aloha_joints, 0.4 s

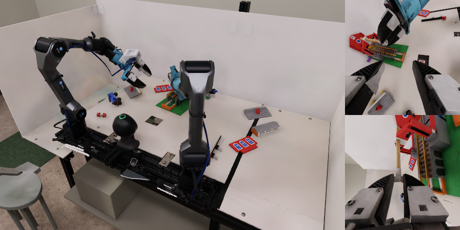R joints 29 100 -50 -32 -32 100, 396 26 296, 65 71 -29, -2 -36 -93, 22. L joints -3 79 -54 -53 56 108, 307 118 318, 33 -67 -66, -94 -22 -25, 69. Camera -543 -509 840, 71 40 -57, 49 -87 0
[-0.054, 1.372, -0.942, -0.925, 0.979, 1.886, 0.73, 0.511, 1.737, -0.864, -0.550, -0.551, 1.739, 0.23]

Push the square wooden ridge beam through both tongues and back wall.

[-0.054, 1.372, -0.942, -0.925, 0.979, 1.886, 0.74, 0.430, 1.830, -1.010, -0.743, -0.545, 1.899, 0.00]
